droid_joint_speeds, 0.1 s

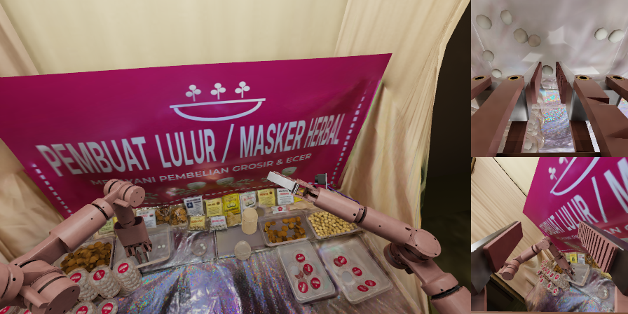R joints -98 79 88 -113 107 40 -40, 450 -87 454, 46 88 13, 71 -28 -65, 68. L joints -115 -100 98 -62 -9 91 -42, 452 338 28, -13 -4 -99, 29 -96 0, 18. Torso joints 216. Base. Camera 57 1 833, 77 0 -63, 1 -100 0

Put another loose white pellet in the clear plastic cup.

[0.00, 0.00, 0.00, 0.00, 0.00, 0.00, 0.00, 0.16, 0.00, 0.00, 0.00, 0.00, 0.00, -0.01, 0.00, 0.89, 0.000, 0.000, 0.000, 0.00]
